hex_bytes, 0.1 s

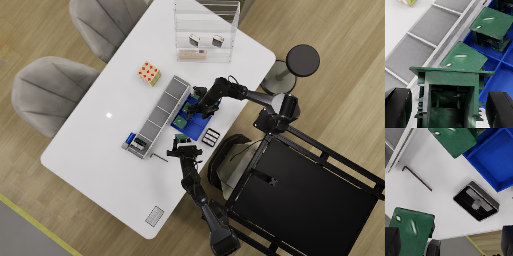R 18 978 105, -42 78 -46, 85 51 9, 69. L -48 1000 -12, -21 65 73, 96 29 1, 50. Camera 1187, 0 100 5, 100 0 0

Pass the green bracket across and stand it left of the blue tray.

8608487E079C87974F3977E97EE8288507C87619C0
